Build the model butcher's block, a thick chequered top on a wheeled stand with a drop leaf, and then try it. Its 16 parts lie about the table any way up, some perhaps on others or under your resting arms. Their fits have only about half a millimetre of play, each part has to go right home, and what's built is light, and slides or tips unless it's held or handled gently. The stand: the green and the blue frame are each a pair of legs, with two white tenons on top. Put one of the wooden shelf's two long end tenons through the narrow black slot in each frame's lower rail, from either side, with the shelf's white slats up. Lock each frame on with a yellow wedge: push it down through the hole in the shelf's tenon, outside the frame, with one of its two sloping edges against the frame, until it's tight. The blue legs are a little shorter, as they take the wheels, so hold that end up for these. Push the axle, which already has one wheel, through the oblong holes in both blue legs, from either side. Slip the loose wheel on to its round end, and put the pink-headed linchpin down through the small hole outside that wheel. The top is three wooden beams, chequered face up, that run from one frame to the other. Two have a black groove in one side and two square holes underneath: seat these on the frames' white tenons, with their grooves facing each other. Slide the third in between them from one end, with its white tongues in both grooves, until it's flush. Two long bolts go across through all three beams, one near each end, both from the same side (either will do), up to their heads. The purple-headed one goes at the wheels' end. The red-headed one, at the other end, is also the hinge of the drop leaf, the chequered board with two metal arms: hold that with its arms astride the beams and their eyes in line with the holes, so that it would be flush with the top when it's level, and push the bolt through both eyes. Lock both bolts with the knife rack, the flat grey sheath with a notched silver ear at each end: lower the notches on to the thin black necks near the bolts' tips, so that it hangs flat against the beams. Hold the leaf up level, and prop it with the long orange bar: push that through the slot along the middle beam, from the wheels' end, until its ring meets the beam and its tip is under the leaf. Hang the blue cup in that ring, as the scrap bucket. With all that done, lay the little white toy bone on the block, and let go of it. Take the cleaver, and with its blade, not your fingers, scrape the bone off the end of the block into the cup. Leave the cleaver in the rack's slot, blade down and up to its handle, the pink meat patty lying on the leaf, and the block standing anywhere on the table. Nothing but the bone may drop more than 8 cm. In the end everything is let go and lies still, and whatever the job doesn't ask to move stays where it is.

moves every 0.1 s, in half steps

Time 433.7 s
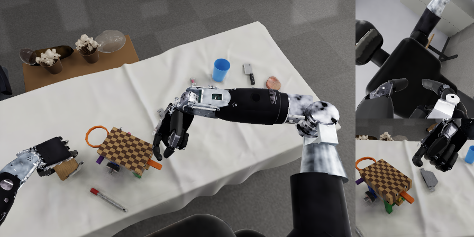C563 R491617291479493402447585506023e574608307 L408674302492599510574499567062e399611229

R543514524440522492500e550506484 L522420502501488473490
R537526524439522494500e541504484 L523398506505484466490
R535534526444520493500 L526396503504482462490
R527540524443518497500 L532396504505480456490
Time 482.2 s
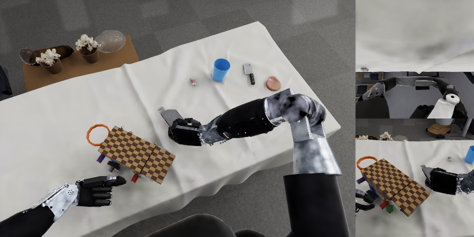C563 R498676337453552571416498446054e562598308 L459662286597501524499600499017e396618222

R497492503
R497494503
R498496501
hold
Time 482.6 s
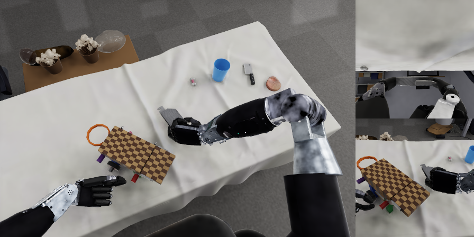C563 R498675337453551572416498446054e563598308 L459662286597501524499600499017e396618222

hold
R498492501489508503490 L501478504510502509500
R494486500478516505490 L502456509520504520500
R494482498473520507490 L503442513530504527500
R494482498469520508490 L505442512536506528500
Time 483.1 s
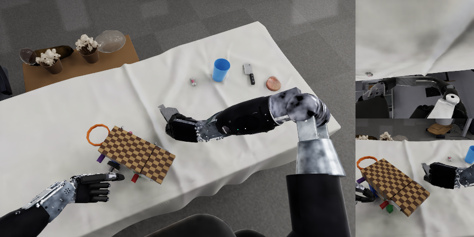C563 R497672337459561568410487457054e565598308 L460654287597512523484598515018e396613220

R494484498463522509490 L505440512539508531500
R494484500461524508490 L503440511540508535500
R494484500458526512490 L505442514544508538500
R494484500457526513490 L506442518546508539500
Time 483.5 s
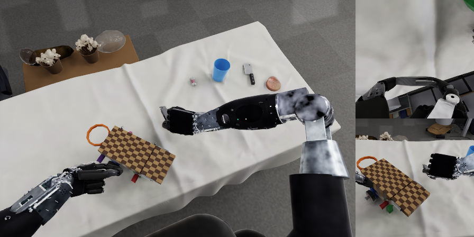C563 R496669336465576555406473478054e568598307 L460645289593529523463584541018e395607219

R496484501453526514490 L508444523547508541500
R496484499450528516490 L509448527549508542500
R496484501450530518490 L514454533551510542500
R496484501447530519490 L519460538551510542500
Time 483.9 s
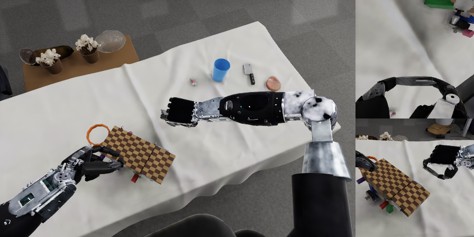C563 R494665336464588531409459510054e571601307 L461635295581549532445548568018e397602221

R496484501445530521490 L521472545549510542500
R496486501444530522490 L520482549546510543500
R498486501444530524490 L520490551545510541500
R498486501441530526490e511516499 L520494551545510541500
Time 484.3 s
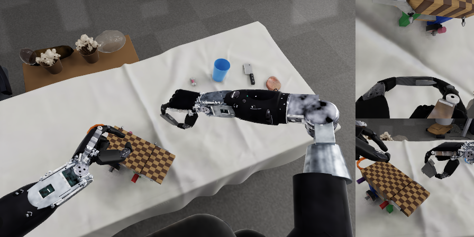C563 R493661336452588502423457548054e575605307 L465631305567559546442502581018e400600229

R496486501443532528490e511518499 L520500551544508538505
R496488501445532527490 L522500551542508536505
R498488499443532528490 L520502551536508534500
R498488499443534528490 L520504551533508532500
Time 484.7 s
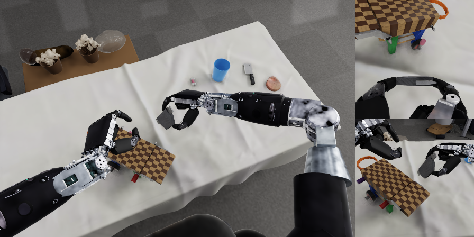C563 R491657336430568479450474583054e578611306 L468631317551559563454457578019e407599240

R496488499445534529490 L520512549530506527500
R495488497447534529490 L519520546527506524500
R497488497447534527490 L516526533515504514500
R497488497449534528490 L513528522505502505500e509540521
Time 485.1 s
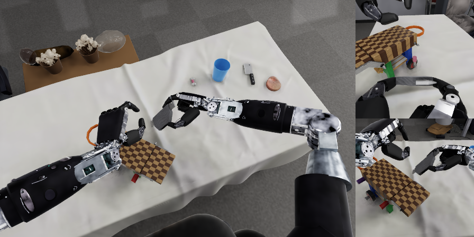C563 R490654336412542478477503597054e581617304 L472635325545555570464439571019e412601247

R495488497452534526490 L508516510e500538508
R495488495452532525490 L501508502
R493486494454530525490
R493488494455530523490
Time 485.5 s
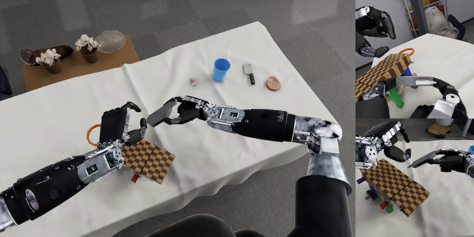C563 R489650336402518491498535594054e584622302 L472637326545555570464439571019e412605247

R493488494458528520490
R493486494460526518490 Le496518499
R493486494464524517490 Le494522498
R493486494467522516490
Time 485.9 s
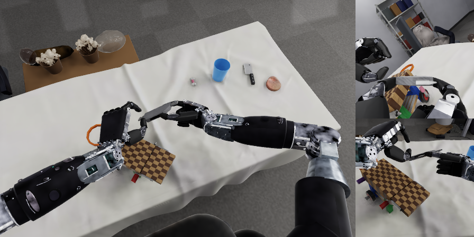C563 R488647336400504508509560579054e585627300 L472637326546555570464440571019e411607247

R491486494469520515490
R491484494474518514490
R495492495485508509490e498500501
R497498497e499494504
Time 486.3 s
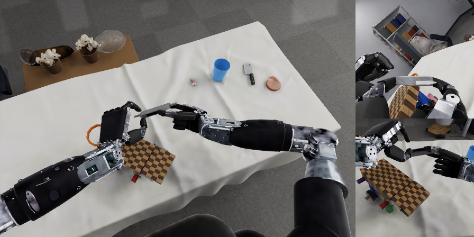C563 R487644335402498517511572569054e585629300 L472637326546555570464439571019e411607247

R500502500
hold
hold
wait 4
L503506503
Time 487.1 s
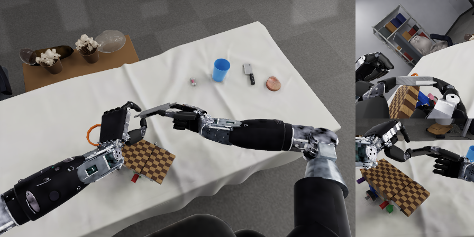C563 R487644335401498517511572569054e585628300 L472637326545555570464439571019e411608247

L505512505502500501500
L505514505
L505514505501500502500
L505512505
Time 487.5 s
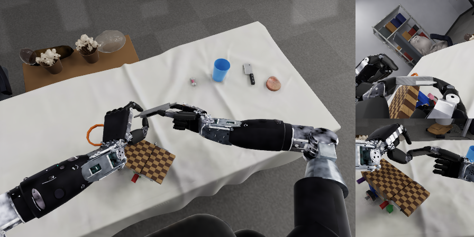C563 R487644335401498517511572569054e585628300 L473639327545555571464438570019e412609249

L503508503e499522502
L501508502e498524499
L501510502
L503508503
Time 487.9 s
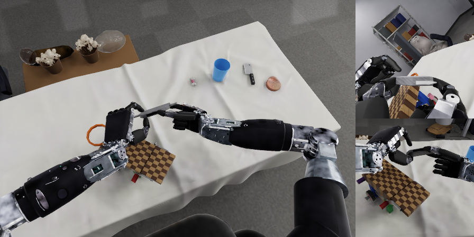C563 R487644335401498517511572569054e585628300 L473641328545555571465438570019e412612249

L503508505
L503508505
L503508503502498501500
L504508501e502518501
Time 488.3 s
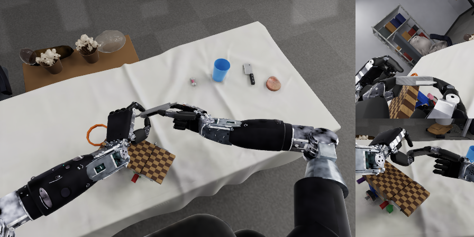C563 R487645335402498517511572569054e585628300 L474642329544554572464438569019e413613250

L503508503e500518500
L501508502
L503508503
L503506503
